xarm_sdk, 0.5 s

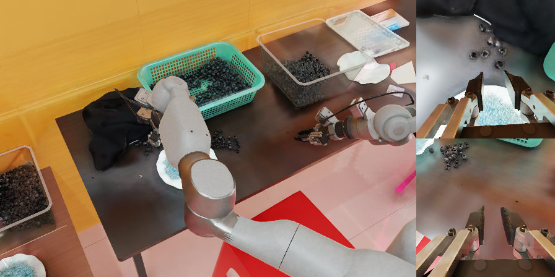R 549 -84 66, 67 35 -65, 46 -89 -1, 25. L 754 313 56, 34 3 -94, 55 -82 17, 27. Camera -50 591 1031, 57 -33 -75, -50 -87 0
right.set_servo_cartesian([548.5, -83.8, 66.5, -179.5, -49.3, 27.1])
right.set_gripper_position(213)
left.set_servo_cartesian([754.0, 312.9, 55.7, 169.9, -17.1, 36.9])
left.set_gripper_position(226)

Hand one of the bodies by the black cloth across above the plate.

right.set_servo_cartesian([542.5, -64.2, 65.4, -179.6, -52.6, 30.2])
right.set_gripper_position(215)
left.set_servo_cartesian([772.6, 313.6, 46.6, 168.5, -14.7, 44.2])
left.set_gripper_position(228)
